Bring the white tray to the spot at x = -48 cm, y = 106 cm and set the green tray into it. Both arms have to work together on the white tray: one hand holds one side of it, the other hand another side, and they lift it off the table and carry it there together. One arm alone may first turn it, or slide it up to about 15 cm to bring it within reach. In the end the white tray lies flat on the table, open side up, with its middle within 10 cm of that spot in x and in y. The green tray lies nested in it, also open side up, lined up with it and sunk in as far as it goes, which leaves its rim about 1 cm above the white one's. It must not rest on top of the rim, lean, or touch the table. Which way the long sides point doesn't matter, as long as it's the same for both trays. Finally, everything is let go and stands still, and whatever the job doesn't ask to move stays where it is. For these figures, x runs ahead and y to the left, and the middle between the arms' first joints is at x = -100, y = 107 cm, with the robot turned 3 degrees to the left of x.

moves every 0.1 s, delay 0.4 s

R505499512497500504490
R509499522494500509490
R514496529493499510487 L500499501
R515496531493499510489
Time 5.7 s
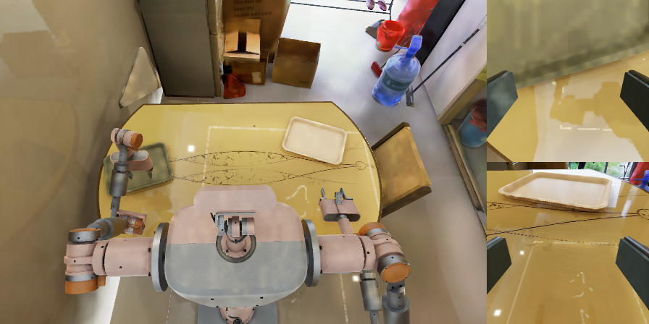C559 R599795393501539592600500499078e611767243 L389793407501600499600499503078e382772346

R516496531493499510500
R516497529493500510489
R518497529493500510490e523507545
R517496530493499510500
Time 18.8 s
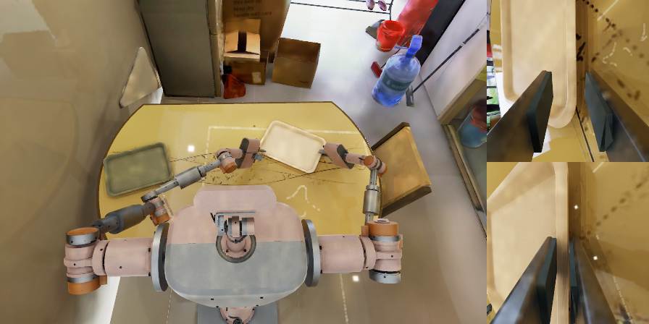C559 R599811452457568560564570467008e623778328 L527807447564564542468572439023e415758363

L502502501e506502496
L502502501e507502496
L502502501
L502502502
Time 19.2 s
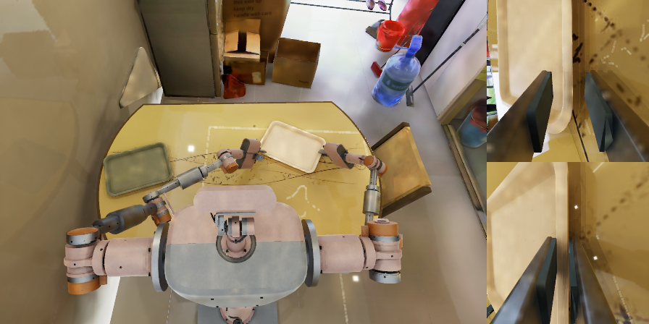C559 R599811452457568560564570467008e623778328 L528809447564565542467572439023e417758363

L502502501
L501502501
L501502501
L501502501
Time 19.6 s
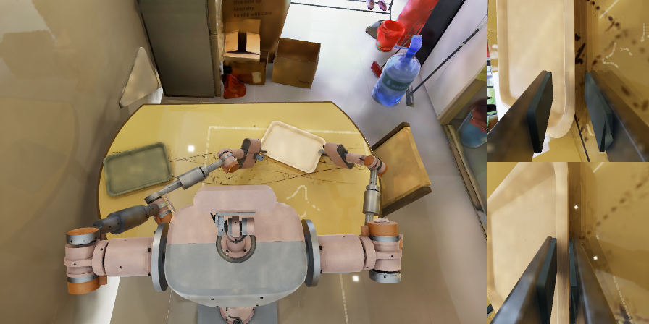C559 R599811452457568560564570467008e623778328 L529809448564564542468572439023e418758362

L501501501
L501501501500500500489
L501502501500500500489
L501502501
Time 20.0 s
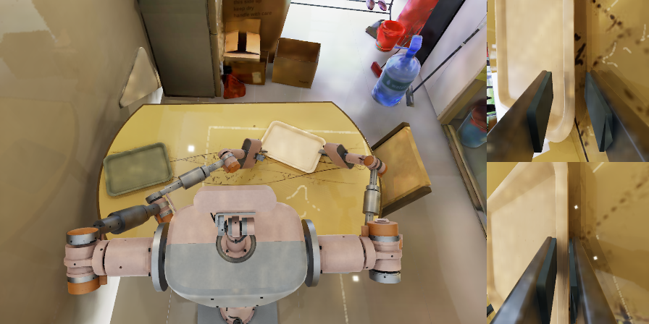C559 R599811452457568560564570467008e623778328 L529810448564564542468572439023e419758362

L502502501
hold
hold
hold
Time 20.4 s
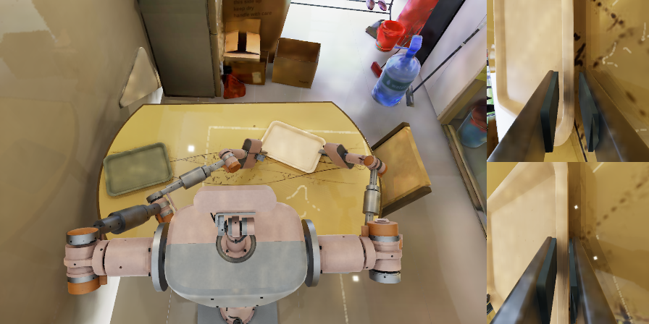C559 R599811452457568560564570467008e623778328 L530811449564564542467572439014e420757363

L500501500500500500487
L500501500500500500487
L500500501500500500493
L500500500500500500493
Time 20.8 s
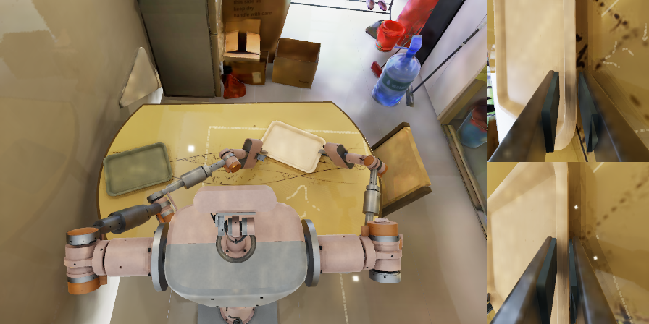C559 R599811452457568560564570467008e623778328 L530811449564564542468572439013e421757363

L500500500500500500493
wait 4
R500496500 L500496500
R500492500 L500492500
R499489499 L499489500
R498486499 L498486500
R498489499 L498488500
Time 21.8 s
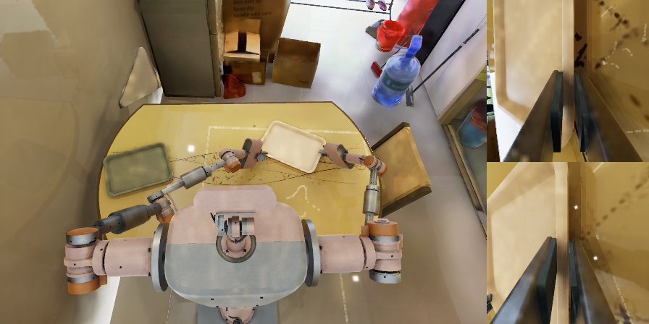C559 R599811452457568560564570467008e623778328 L530811449564564542468572438008e421757363

R496489498 L497488498
R494488497 L495488497
R494488497 L494489497
R497494499 L496494499
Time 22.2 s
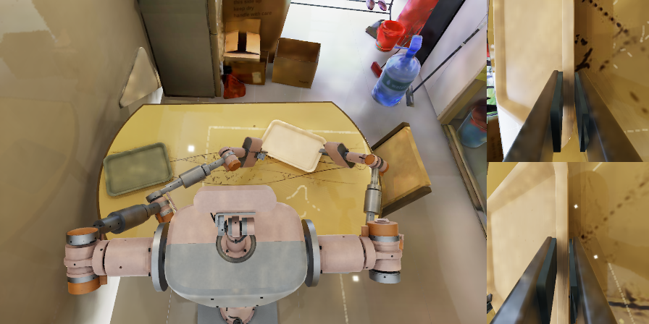C559 R599807451457568559563570466008e623777328 L530807448564565541468571438008e420757363

L499497500
hold
hold
R496497497501501499493 L496498499500501500493
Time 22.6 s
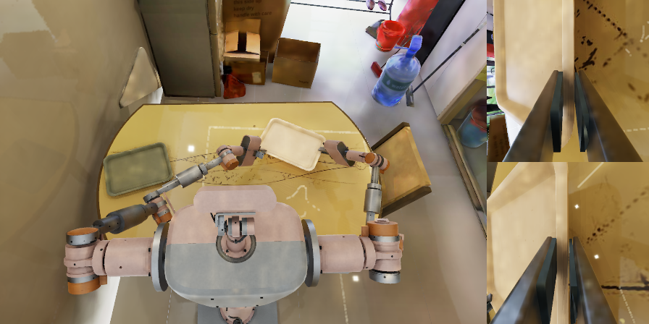C559 R597803451457568559563570466008e623777328 L528803447564565541468572438008e417758363

R491495493501502499493 L491496498
R489495492500502500493 L489495497500502500493
R489496492500502500493 L489495497
R494498495 L493497499
R494498495 L493498498500501500493
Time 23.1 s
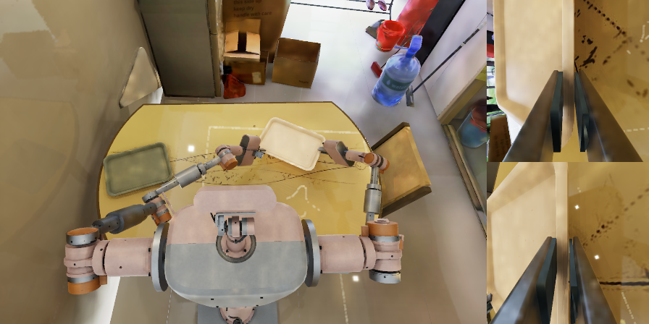C559 R595802450457568560563570466008e623778327 L526802447564564541467572439008e415758363

R491497493500502500493 L490498497
R488497492 L490496497500502500493
R488497492500502500493 L489497497500502500493
R489497492500502500493 L489497497500502500493e490505497
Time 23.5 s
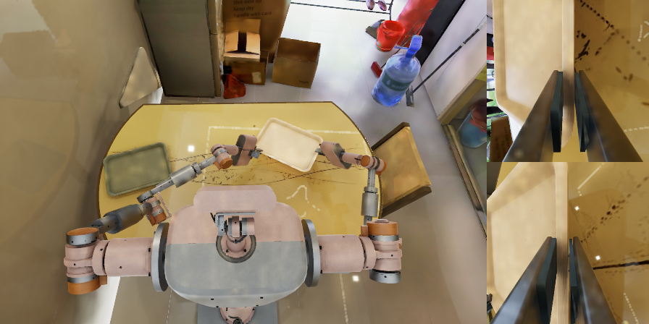C559 R592800447459568561562570465008e621779324 L523800446565565540466572439008e410759364

R489497492500502500493 L488497497e491505496
R489498492 L489497497500502500493
R489498492501502500493 L489498497
R489498492501502500493 L489498497500502500493
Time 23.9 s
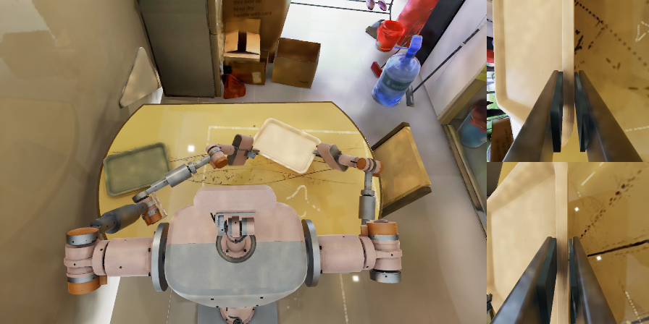C559 R587799444461568562561570463008e619781322 L518799445566565538464572440008e406759364

R488498492500502500493 L489498497500502500493
R488498492 L488498497500502500493
R488498492500502500493 L489498497500502500493e491505495
R489498492500502499493 L489498497500502500493e493505495
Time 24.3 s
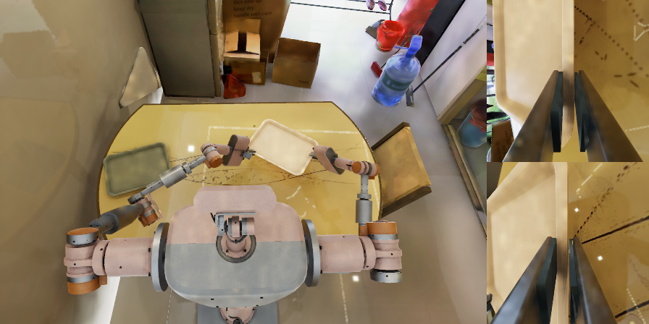C559 R583798440462568563560570461008e617782318 L514798443567565536462572441008e402760363

R489499492500502499493 L490498496500502499493
R489499492500502500493 L489499496500502500493
R488499492500502500493 L488500497
R488499492 L489499497500502500493
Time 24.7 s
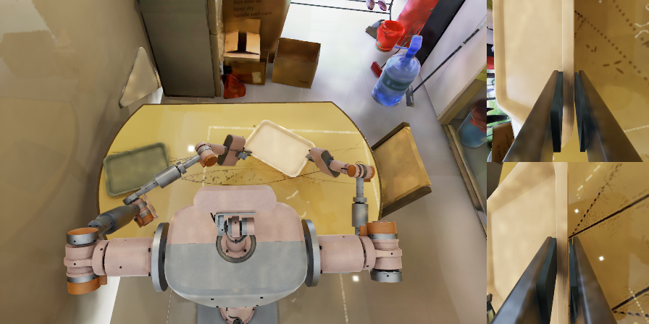C559 R578797437464568564559570459008e614784316 L509797442568565534461572442008e397761363

R488500492501502500493 L489499497500503500493
R489500492 L488499497
R488499492500502500493 L488498497501502500493e493505494
R488499492 L489499497e494506494
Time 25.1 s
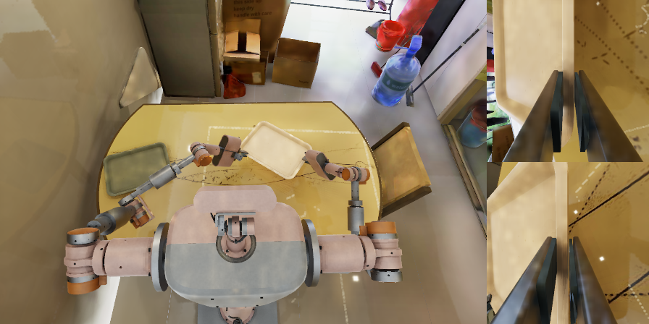C559 R574797433466568565558569457008e611785313 L505797440569565532459572443008e393762361

R488500492500502500493 L490500496500502500493
R489500492 L489500496
R488500492500502500493 L489500497500502500493
R489500492500503500493 L489501497500503500493
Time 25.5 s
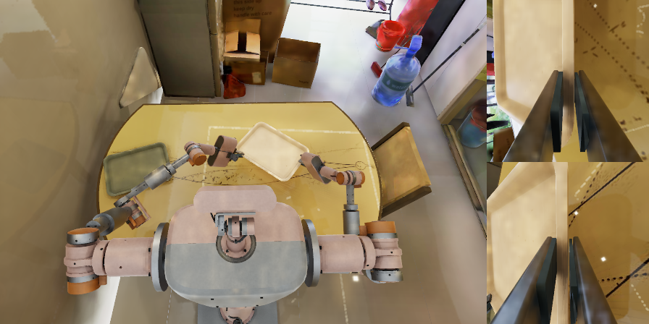C559 R569797430468568566557570456008e607786310 L500797439570565530457572445008e389762360

R488501492 L489500497
R488500492500502500493 L489500497500502500493e493503495
R488500492 L489500497e493503495
R488501492500502500493 L489500496500502500493
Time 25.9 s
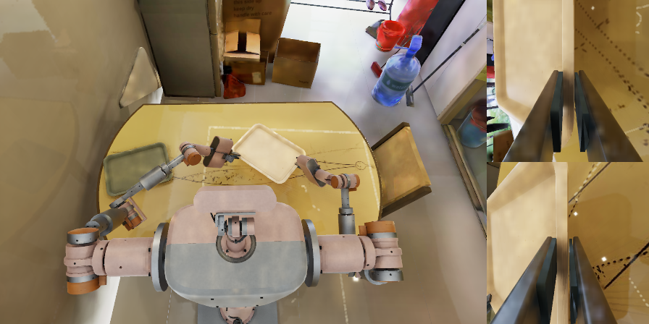C559 R564797426470568567556570454008e603787307 L496797437571565528456572446008e385763359

R488501492 L489500496
R488501492500502500493 L489501497500502500493
R489501492501502500493 L490501497500503500493
R488501492501502500493 L489502497
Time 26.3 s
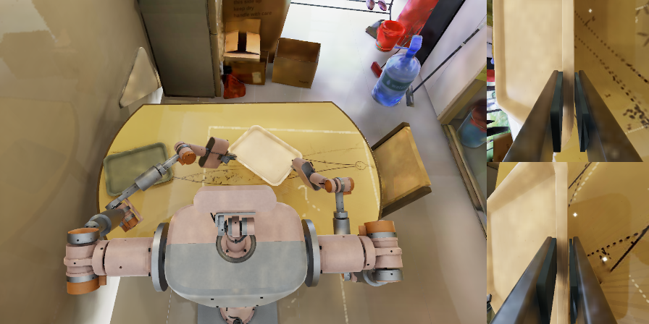C559 R559797423472568568554569453008e599788304 L491797435571565526454572447008e381763358

R488501492500502500493 L489501497500502500493
R488501492 L489501496
R488503492500502499493 L490502497500502500493
R488503492 L490502497
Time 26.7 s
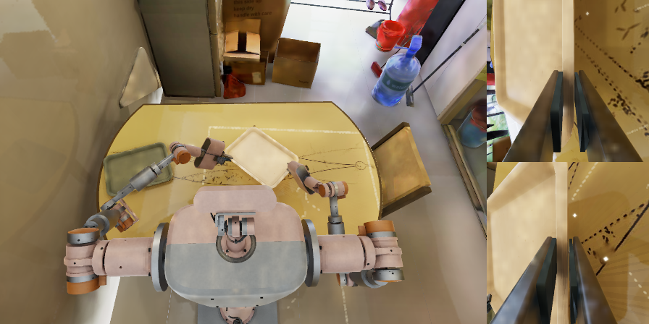C559 R554798419474568569553570451008e594788300 L487798434572565524453572449008e377762357

R488503492500502500493 L489503497500502500493
R488503493 L490503496
R488503492500502500493 L490503497500502500493
R488503492 L490503497
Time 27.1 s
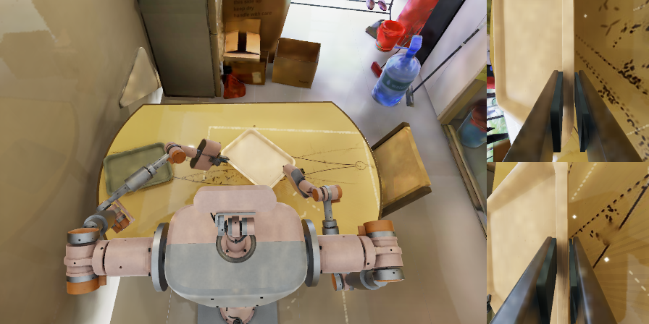C559 R550798416476568569551570450008e589788296 L483798432573565522451572450008e373762356

R488503492500502500493e499500494 L489503496500502500493
R489504492e502500495 L490504497500502500493
R488505492500502500493 L491505497500502500493
R488506493 L491505497500502500493
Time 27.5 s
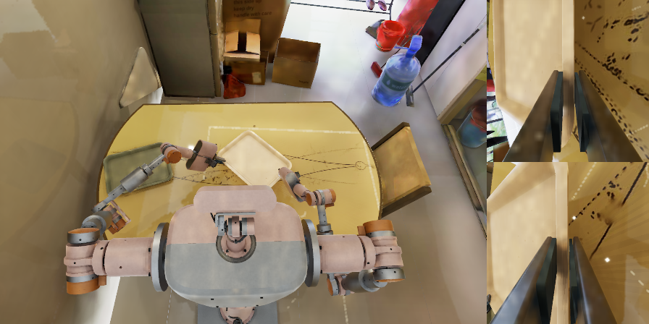C559 R545799413478568570550569448008e585788292 L479799431573565520450572451008e370762355

R488506493500502500493e499499494 L490506497500502500493
R489506493e502500496 L490506497500502500493
R490505493500502500493 L492505498500502500493
R491505494 L493505498
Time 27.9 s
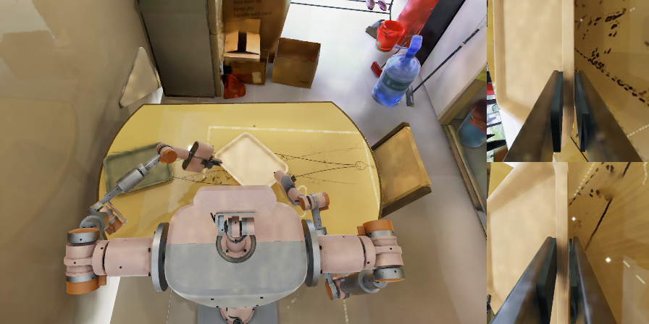C559 R541801409480568571549570447008e584788289 L475801430574565518448572453008e366761354

R493504496e504500499 L494504498500501500493
R494505496500501500493e508501501 L495505498499502500493
R495506496 L496505499
R495506497500501500493 L497505500
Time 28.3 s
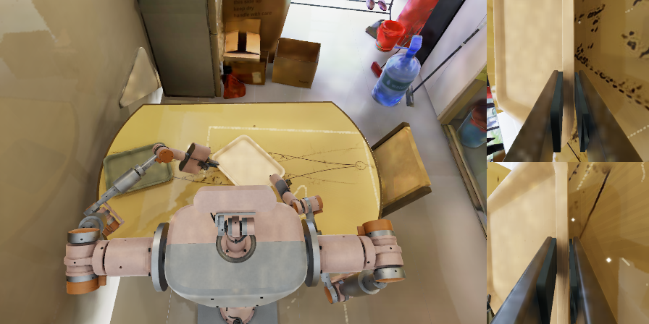C559 R536803406482568571547569446008e583788286 L471803429574565516447572455008e364761353

R496505498 L498505500500501500493
R496505498e506501501 L497505499
R496504498501501500493e508501503 L498504499
R497504498 L498503500500501500493
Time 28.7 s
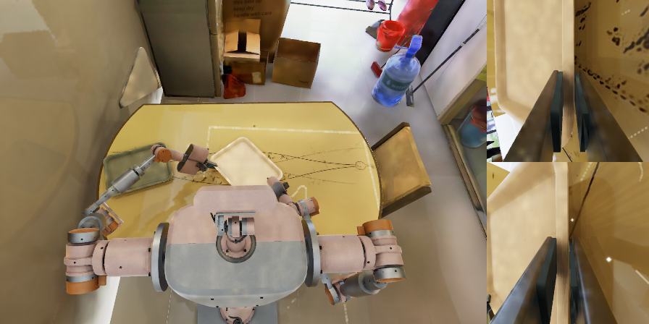C559 R534805405483568571546569444008e583788286 L469805428575565514446572455007e363761352

R497504498 L498503500
R498503498 L499503499
R498502499500501500493 L499502499
R499502500e505501506 L499502500
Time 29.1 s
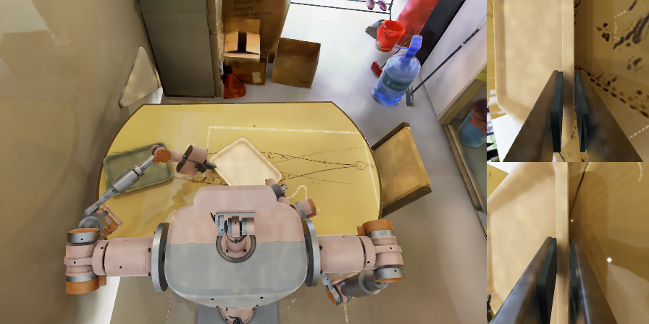C559 R532808403484568572545570444008e584788285 L468807428575565513445571456007e363761352

R499503500e509502507 L500503500500501500493
R499503500 L500503500
R499502500 L500502500
R499502499 L500501500
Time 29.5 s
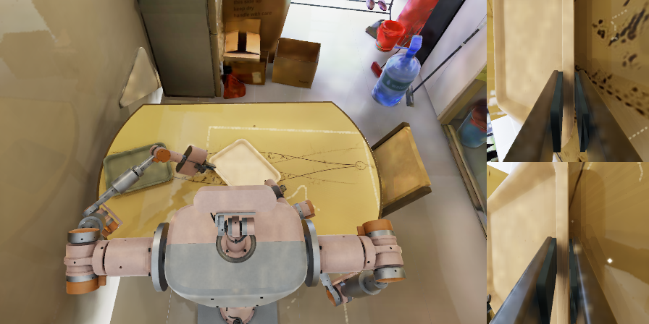C559 R532808403485568572545570444008e585788285 L467808428575565513445571457007e363761352

R499503499 L500502500
R499503500 L501502500
R499502500500501500493e505501505 L501502500500501499493
R499502500e505501505 L500502500
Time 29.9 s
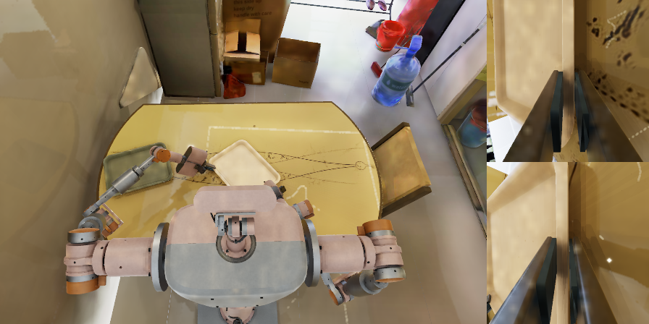C559 R531810403485568572544569443008e586788286 L467810428575565512445571456007e363761352

R499503499 L500502500
R500502500
R500502500 L500502500
R500503500 L500502500
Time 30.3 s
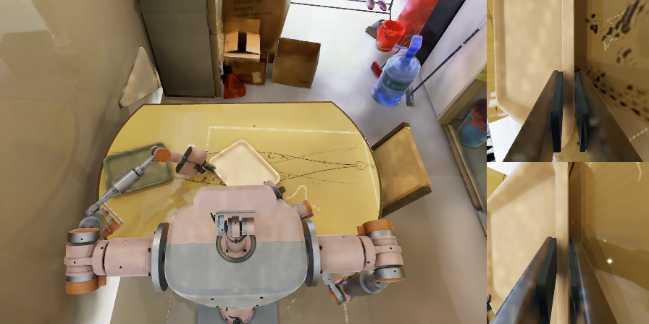C559 R531810403486568572544570443008e587788286 L467810428575565512445572457007e364762352

R500504500 L500502499
R500503499 L501502499
R500502499
R500502499e504501504
